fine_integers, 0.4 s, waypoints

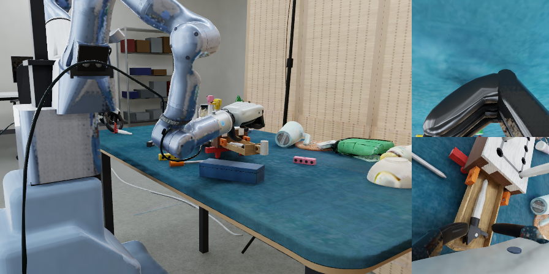R 393 -193 92, 42 56 -71, 77 20 61, 30, tips -7 95 117, -23 117 144, -25 79 89, -39 79 74, -58 82 68. L 282 559 12, 25 -52 -82, 90 43 0, 33, tips 4 94 123, 24 121 145, 24 77 86, 39 75 74, 56 75 66. Camera -234 -966 266, 54 82 -18, 84 -55 0
39290,-19302,9218,15774,23925,11697,2951,-656,9502,11686,-2256,11693,14379,-2468,7900,8855,-3901,7909,7371,-5756,8221,6805,28181,55861,1206,13756,21890,-4427,3310,378,9385,12324,2387,12094,14453,2418,7740,8645,3948,7490,7430,5620,7521,6579

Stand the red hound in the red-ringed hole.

39556,-15426,15074,11727,26327,10228,3773,-659,9491,11701,-2261,11801,14408,-2468,7900,8855,-3901,7909,7371,-5756,8221,6805,28106,55717,726,13812,21959,-4399,0,238,9777,11775,2372,11391,14251,2415,7740,8639,3948,7490,7430,5619,7520,6578
